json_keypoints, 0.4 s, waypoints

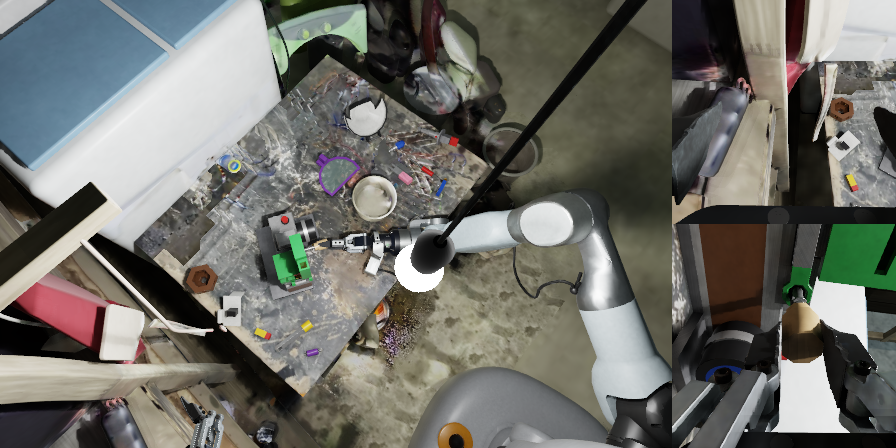R 667 -214 88, 83 56 3, -9 9 99, 23. L 659 217 439, 82 -11 -56, -15 -99 -1, 92. Camera 483 17 1099, 17 -28 -94, -85 -53 0
{"right": {"points": [568.2, -281.3, 84.4, 669.4, -215.8, 66.5, 665.4, -212.0, 108.9]}, "left": {"points": [561.0, 230.1, 507.0, 651.2, 161.1, 438.7, 667.4, 272.1, 440.1]}}

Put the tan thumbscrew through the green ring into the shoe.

{"right": {"points": [575.8, -271.5, 84.0, 676.3, -205.1, 71.4, 673.3, -202.3, 103.0]}}
